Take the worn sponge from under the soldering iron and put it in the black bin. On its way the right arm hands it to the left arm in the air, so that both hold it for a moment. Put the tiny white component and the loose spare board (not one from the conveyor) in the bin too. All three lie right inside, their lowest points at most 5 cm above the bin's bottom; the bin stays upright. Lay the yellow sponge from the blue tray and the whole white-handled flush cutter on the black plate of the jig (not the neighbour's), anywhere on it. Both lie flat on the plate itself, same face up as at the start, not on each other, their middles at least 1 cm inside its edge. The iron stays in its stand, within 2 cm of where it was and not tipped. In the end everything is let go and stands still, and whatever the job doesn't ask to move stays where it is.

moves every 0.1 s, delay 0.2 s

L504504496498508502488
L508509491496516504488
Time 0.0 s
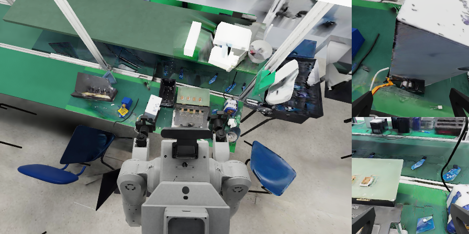C573 R575810357499534594600500501090e568802197 L452814339503562579600500496089e450795189

L507511488495520506481
L505513486495520507488
L507514485494521507481e432481503
L507514485494521507488e432479508
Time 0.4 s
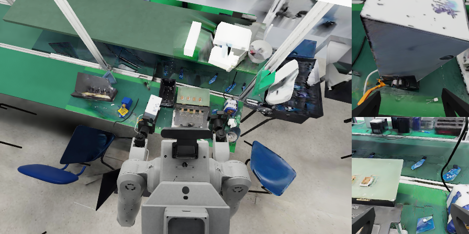C573 R575810357499534594600500501090e568802197 L455816337515564575597503478067e437793189

L508515486494522507484e431478514
L508516486494523506491e432477519
L508517488494524506488e433476525
L507518490494525507493e435476532
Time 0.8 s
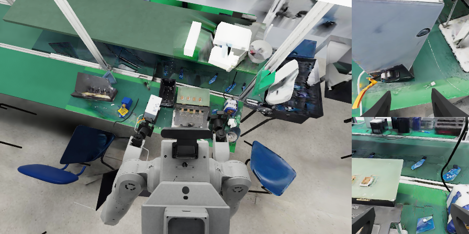C573 R575810357499534594600500501090e568802197 L458820333527570566589508455044e416787192

L507520492494525507491e438477538
L506519496495525508495e441478545
L504520499495525508500e446479551
L504520502495525508500e451481554
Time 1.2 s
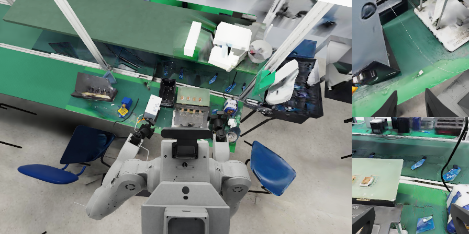C573 R575810357499534594600500501090e568802197 L462826329539576552574508433031e397781201

L502521505495525508500e458483557
L500519509496523508500e466486557
L499521512497519507500e478493550
L500521511498516505500e488498540
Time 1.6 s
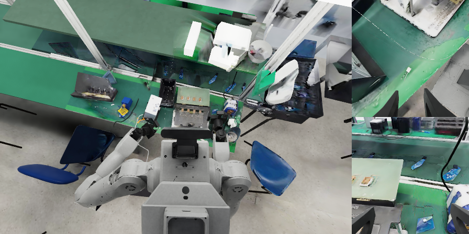C573 R575810357499534594600500501090e568802197 L466833328546582534550507414029e383776218

L500520511498512504500e494501532
L497510509499506503500
L498506508
L499508503
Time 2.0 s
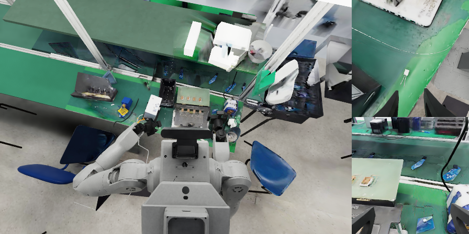C573 R575810357499534594600500501090e568802197 L467841331547586521532506405029e379775232

L500510502
L500510501
L501508502
L502508501
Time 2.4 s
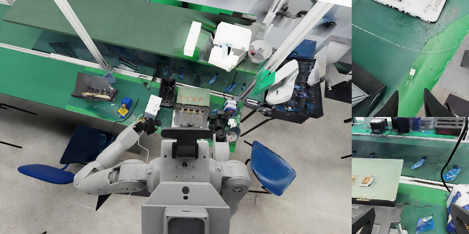C573 R575810357499534594600500501090e568802197 L466844333546586521531507405029e379776234

L502509501
L501507501
L501504500
hold
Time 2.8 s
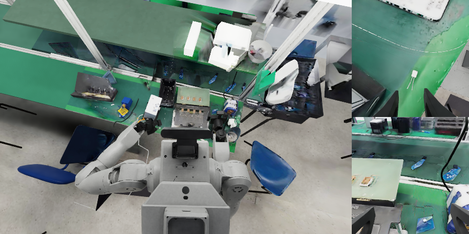C573 R575810357499534594600500501090e568802197 L466847334546586521531507405029e380777235

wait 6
L502502500
L504504501500501500500
L505504501
L506503502
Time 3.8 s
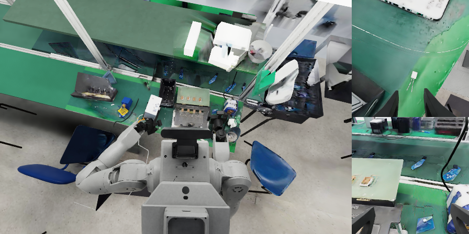C573 R575810357499534594600500501090e568802197 L467848333546586521530507405029e381778235

L506503502500501500500
L505503502
L505502503
L505503503501501500500
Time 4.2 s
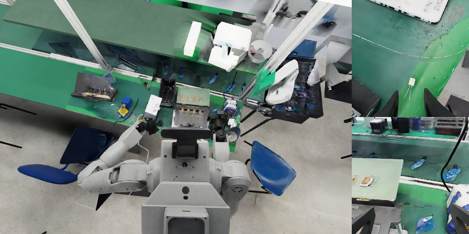C573 R575810357499534594600500501090e568802197 L469849333546586520529507405029e382779236

L505503502
L505504501
L504505502500501500500
L504504502
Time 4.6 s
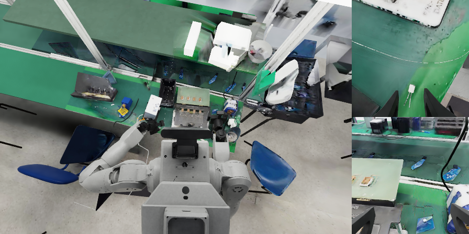C573 R575810357499534594600500501090e568802197 L471851334546586520528507404029e383781237

L502504502
L501505502
L500506501
L501506500
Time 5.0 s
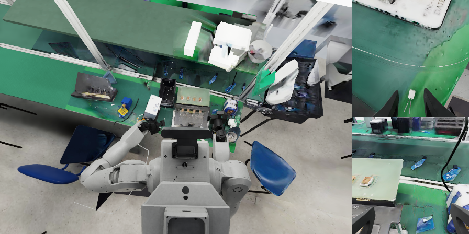C573 R575810357499534594600500501090e568802197 L472853335547586520527507404029e385782238

L500505501
L500506500
L500505501
L500505501
